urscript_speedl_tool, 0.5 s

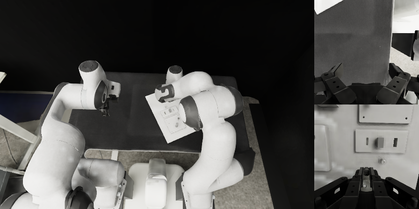R 99 1109 651, -1 100 2, -91 0 -42, 12. L -245 859 458, 0 100 1, -3 1 -100, 85. Camera 1177, 1 88 48, 100 -1 0

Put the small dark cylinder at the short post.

speedl(in_tool([0.003, 0.031, 0.028, -0.01, 0.00, 0.01]), a=5) # right
rq_move(255) # right
speedl(in_tool([0.000, 0.000, 0.000, 0.00, 0.00, 0.00]), a=5) # left
rq_move(0) # left
